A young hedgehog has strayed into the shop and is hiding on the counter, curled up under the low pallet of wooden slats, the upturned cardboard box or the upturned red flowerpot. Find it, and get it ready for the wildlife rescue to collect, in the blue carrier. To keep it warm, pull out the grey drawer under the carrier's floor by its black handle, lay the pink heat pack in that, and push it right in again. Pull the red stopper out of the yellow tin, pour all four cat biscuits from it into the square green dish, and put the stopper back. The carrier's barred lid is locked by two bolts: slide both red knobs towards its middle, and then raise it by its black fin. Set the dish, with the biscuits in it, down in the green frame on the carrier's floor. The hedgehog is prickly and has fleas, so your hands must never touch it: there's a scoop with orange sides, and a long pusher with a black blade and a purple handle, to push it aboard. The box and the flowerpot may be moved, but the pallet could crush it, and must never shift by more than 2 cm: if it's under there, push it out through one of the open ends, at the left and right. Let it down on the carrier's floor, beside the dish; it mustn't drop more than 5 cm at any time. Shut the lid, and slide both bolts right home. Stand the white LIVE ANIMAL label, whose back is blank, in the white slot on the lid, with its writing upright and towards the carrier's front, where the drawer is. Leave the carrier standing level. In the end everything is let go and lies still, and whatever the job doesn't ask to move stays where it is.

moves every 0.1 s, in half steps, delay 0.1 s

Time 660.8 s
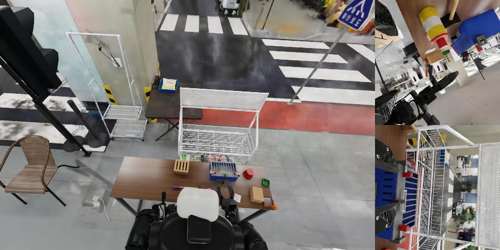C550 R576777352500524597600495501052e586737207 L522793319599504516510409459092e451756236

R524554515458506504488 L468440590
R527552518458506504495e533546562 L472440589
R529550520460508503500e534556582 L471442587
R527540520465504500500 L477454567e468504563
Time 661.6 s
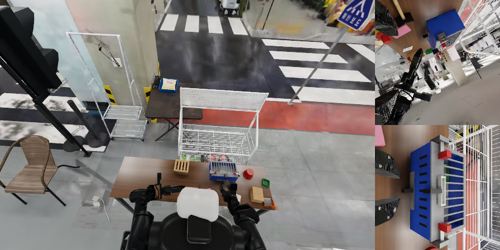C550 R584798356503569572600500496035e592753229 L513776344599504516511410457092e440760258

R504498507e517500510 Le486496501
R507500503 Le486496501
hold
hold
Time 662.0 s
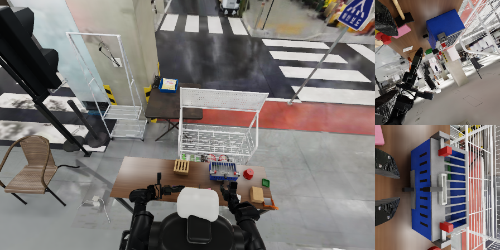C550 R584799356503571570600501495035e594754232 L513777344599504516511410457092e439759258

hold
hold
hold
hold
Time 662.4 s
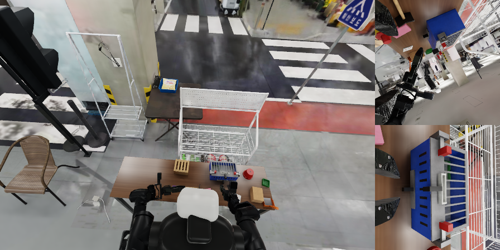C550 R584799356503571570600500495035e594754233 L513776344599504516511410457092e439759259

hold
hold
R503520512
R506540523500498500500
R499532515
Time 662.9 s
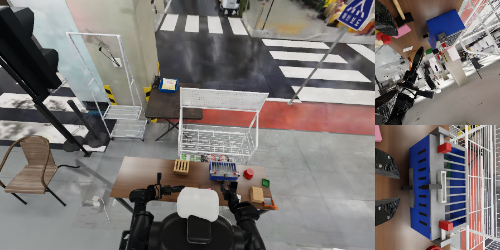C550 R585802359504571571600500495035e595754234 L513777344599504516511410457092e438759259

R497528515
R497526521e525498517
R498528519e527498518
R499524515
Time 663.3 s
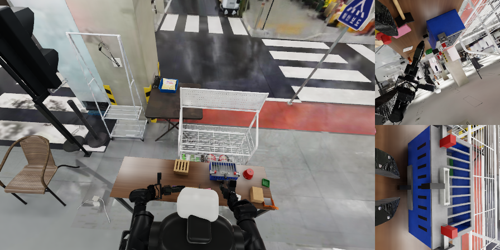C550 R586807362503571571600500495035e597754237 L513777344599504516511410457092e438759259

R496518509
R496512509
R496510511
R496510511
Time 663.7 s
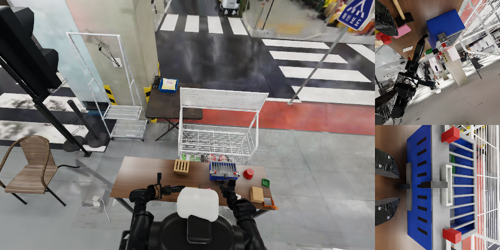C550 R586810364503571570600500495035e599754239 L513776344599504516511410457092e438759259

R496510511e515498511
R496512509e517498510
R497510507
R497506503500498500465
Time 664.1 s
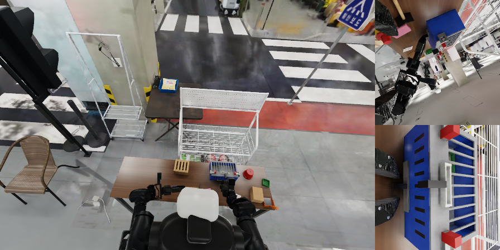C550 R586812366503571571600500495035e601755241 L513776344599504516511410457092e438759259

R496500501500498500465
R496500501500500500473
R500500500500500500490
R500500500500500500490
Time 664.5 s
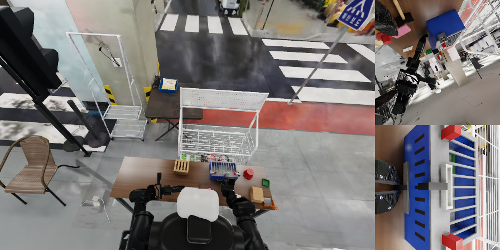C550 R586812367503571571600500496010e601754241 L513776344599504516511410457092e438759259

R500500500500500500490
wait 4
R498500482
R497500464
R497500443
R496500439
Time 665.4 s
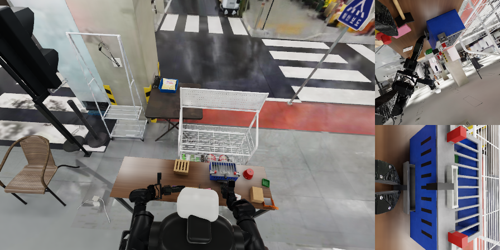C550 R585812362503571571600500495010e601753237 L513776344599504516511410457092e438759259

R498500455
R497500464
R498500466
R498500467
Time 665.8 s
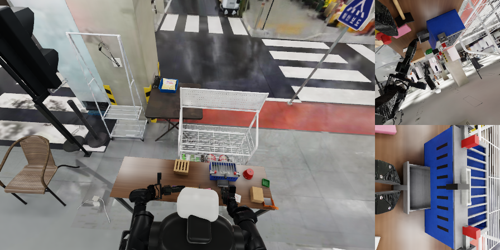C550 R585812353503571571600500495010e602749228 L513776344599504516511410457092e438759259

R498500474
R497500478
R498500482
R498500484
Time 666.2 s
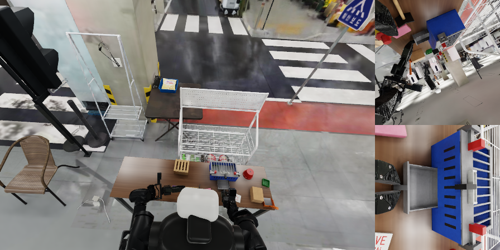C550 R585812348503571571600500495010e602746224 L513776344599504516511410457092e438759259

R498500484
R498500482
R499500486
R498500492500500500516
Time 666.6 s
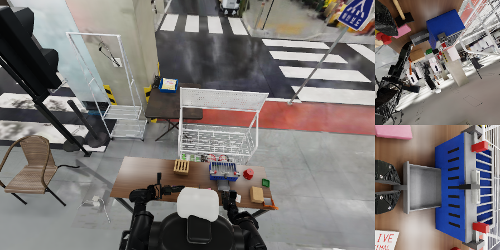C550 R585812345503571571600500495010e602744221 L513776344599504516511410457092e438759259

R500500498500500500516
R498500499500500500514
R498500499500500500506
hold
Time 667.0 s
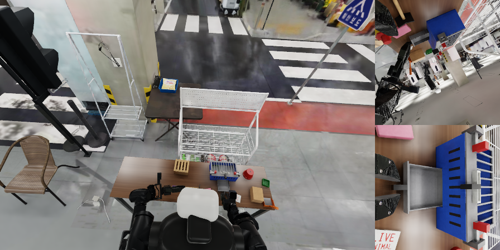C550 R585812345504571571600500495024e602743220 L513776344599504516511410457092e438759259

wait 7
R500478490
R499456480
R478450478494494499540
R458456479485490499540
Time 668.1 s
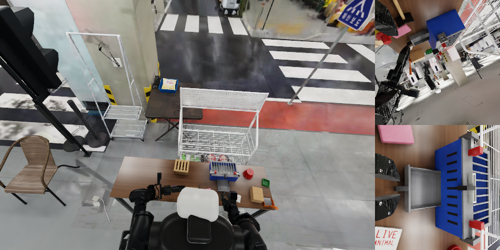C550 R583808342503572569600500496029e601743219 L513776344599504516511410457092e438759259

R424468493477484499540
R404480504473480498524
R398484514473478498513e432588639
R404486513475480498506e473558646
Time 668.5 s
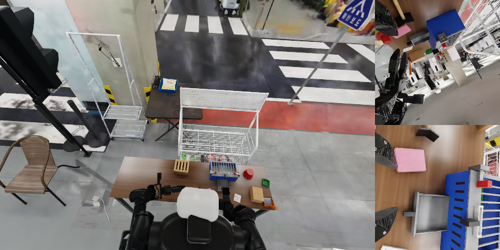C550 R568804338497584554600499507072e594753232 L513776344599504516511410457092e438759259

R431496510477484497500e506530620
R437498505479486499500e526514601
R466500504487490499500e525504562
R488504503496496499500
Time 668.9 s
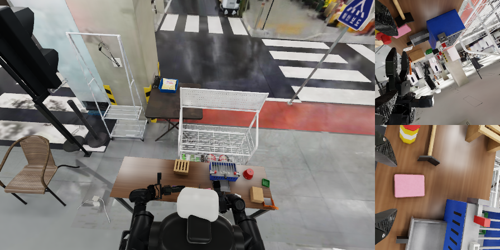C550 R555802339493590543599500516075e593759251 L513776344599504516511410457092e438759259

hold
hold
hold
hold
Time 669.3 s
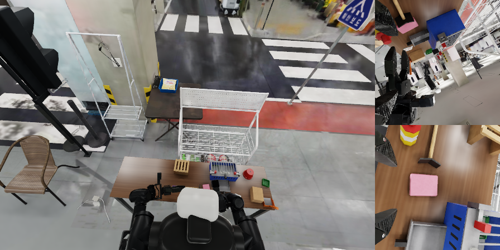C550 R554803339493591542599500516075e594759253 L513776344599504516511410457092e438759259

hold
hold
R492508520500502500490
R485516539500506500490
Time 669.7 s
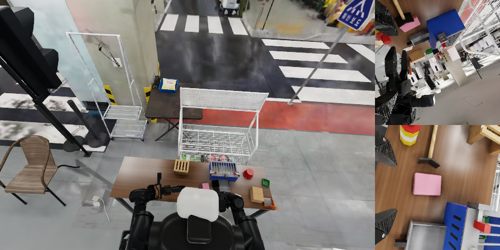C550 R554803339494591542599499516075e594759254 L513776344599504516511410457092e438759259

R477522549500508502492e506502542
R477522549500508502500e518496543
R489514531
R490520519498502500500
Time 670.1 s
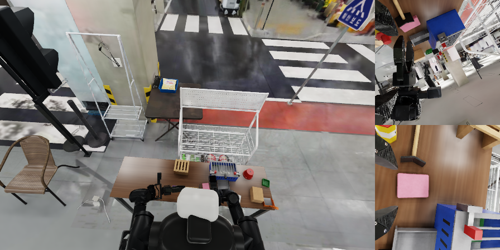C550 R550807349495590542599500511066e595760261 L513776344599504516511410457092e438759259

R495528515e529490518
R496520511e541486517
R500518508
R496518507
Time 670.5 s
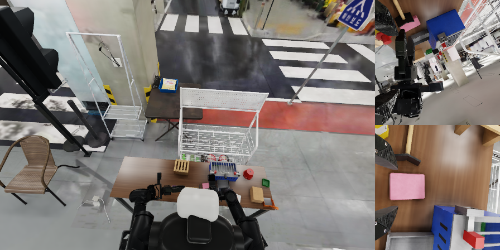C550 R550811351496591542600500510066e599758264 L513776344599504516511410457092e438759259

R499518506
R499514506e514496505
R499510504e514494505
R501510504
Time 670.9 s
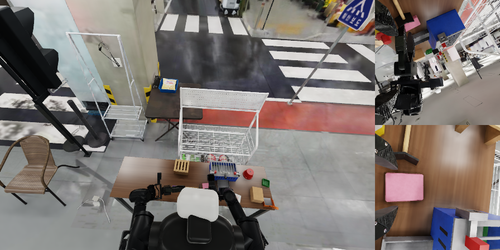C550 R550814353496591542600500510066e600758265 L513776344599504516511410457092e438759259

R501512506
R506514507
R503508503502500500460
R502502501500500500460
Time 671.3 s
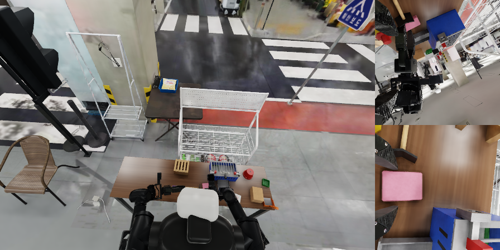C550 R550816354496591542600500510063e601758266 L513776344599504516511410457092e438759259

R500500498500500500460
R500502498500500500460
R500502498500500500460
R498500499500500500460
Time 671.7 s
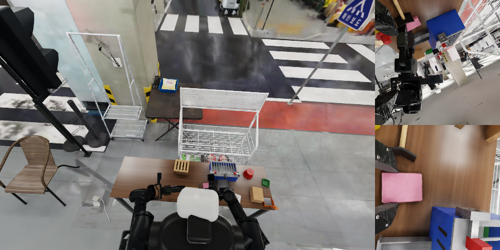C550 R551816354496590542600500510054e601758266 L513776344599504516511410457092e438759259

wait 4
R504476499
R508450500
R545432508502506500490
R579426512502510500490
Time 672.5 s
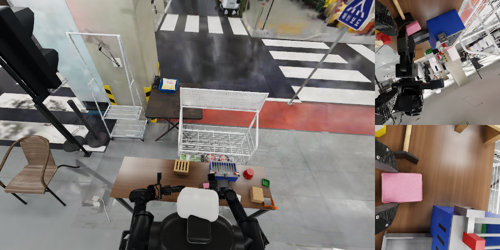C550 R552810352496591541600500510054e603757266 L513776344599504516511410457092e438759259

R610446513502514500490e589454495
R618464511502514500490e600444487
R619494509501514498490
R609516507502514500490
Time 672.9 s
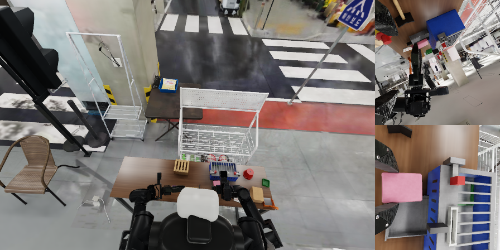C550 R572801354499591542600501501054e616750265 L513776344599504516511410457092e438759259

R577536512500510498490
R546544520e511492502
R514540517e503498505
R509532510
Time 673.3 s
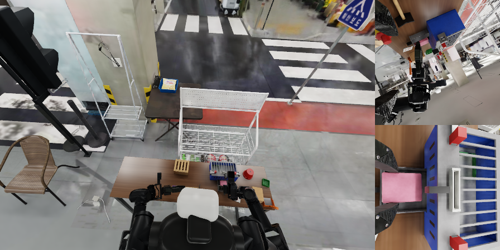C550 R585809357501591542600500496054e620747262 L513776344599504516511410457092e438759259

R501526506
R501524504
R500514502
R500506500
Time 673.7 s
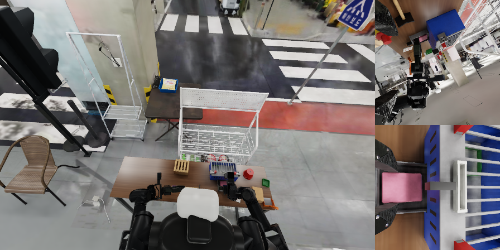C550 R585814357502591542600500496054e620747262 L513776344599504516511410457092e438759259

R501500504502500500514
R500500502502500500505
hold
hold
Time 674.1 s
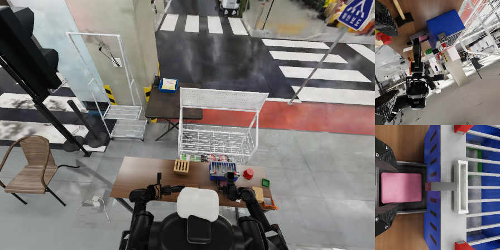C550 R585814358502590543600500496058e620747261 L513776344599504516511410457092e438759259

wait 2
R500482492
R500464484
R502448483
R504442481
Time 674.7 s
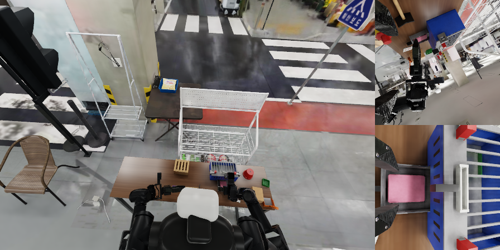C550 R585810355501591542600500496058e621746260 L513776344599504516511410457092e438759259

R502450483
R504458489
R503476495
R505488503
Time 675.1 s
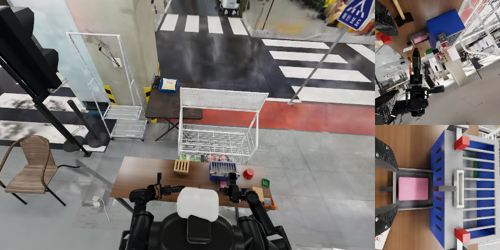C550 R584802351501591542600500497058e623744258 L513776344599504516511410457092e438759259

R503496503
R503496503
R503496503
R503496503
R503498503
hold
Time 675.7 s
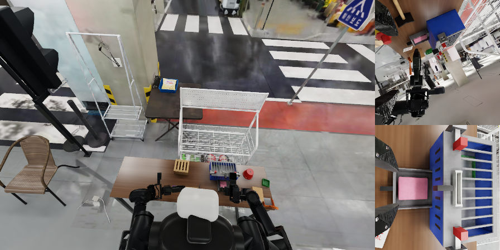C550 R585801351502591542600500496058e623744257 L513776344599504516511410457092e438759259

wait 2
R500502492506500501467
R500506484514500499467
R495514462523500501474
R493518452531500501490
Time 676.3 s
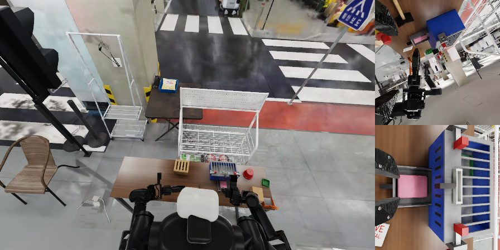C550 R586801350503587550600499496032e622743249 L513776344599504516511410457092e438759259

R491520445529500499500
R487518444527500500500
R487518454519500502500
R486520460511498504500
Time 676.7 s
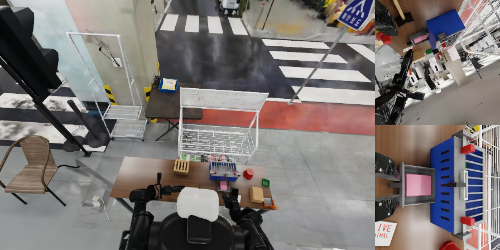C550 R585804343504573568600499495026e618736226 L513776344599504516511410457092e438759259

R493510481
R497510486
R497504497
R497502497
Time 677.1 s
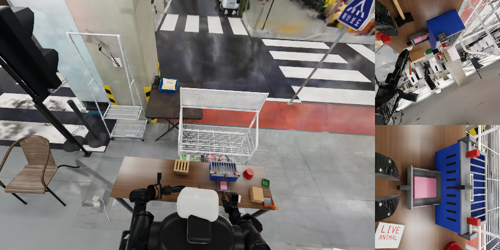C550 R584805339503570571600500496026e617733221 L513776344599504516511410457092e438759259

R497502497
R497502497
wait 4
R500516516
R502530533
R506532550
R506528558
R505514571
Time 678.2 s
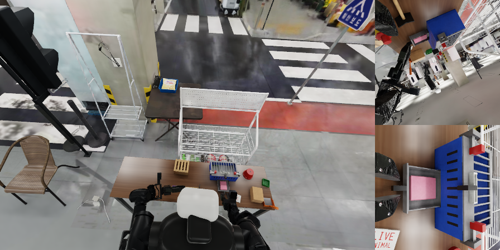C550 R584811346503571571600500496026e616738226 L513776344599504516511410457092e438759259

R504504575
R506496552
R505496548
R503502557
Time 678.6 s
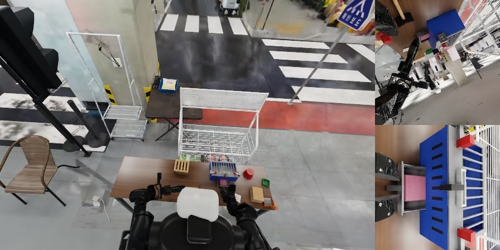C550 R585812357503571571600500496026e615745237 L513776344599504516511410457092e438759259

R506496558
R506496544
R505500532
R505498530
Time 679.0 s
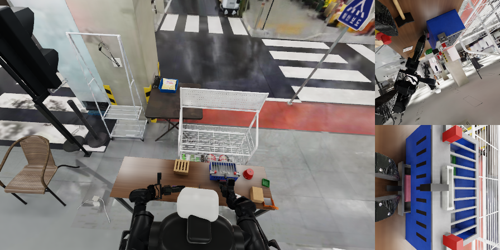C550 R585812367503571571600500496026e614748244 L513776344599504516511410457092e438759259

R502498518e489510515
R502498508e491508504
R502484491
R504470481
